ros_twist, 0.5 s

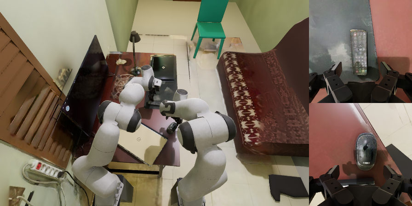R 449 -144 96, -14 12 -98, -59 -81 -1, 85. L 675 10 111, -3 -15 -99, -99 17 1, 74. Camera -135 -46 1211, 56 3 -83, 5 -100 -1

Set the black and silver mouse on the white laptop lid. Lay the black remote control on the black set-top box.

right_twist: {linear: {x: 0.005, y: -0.009, z: 0.000}, angular: {x: -0.01, y: -0.03, z: 0.00}}
right_gripper: {position: 0.085}
left_twist: {linear: {x: 0.000, y: -0.010, z: -0.002}, angular: {x: 0.00, y: 0.00, z: 0.00}}
left_gripper: {position: 0.075}
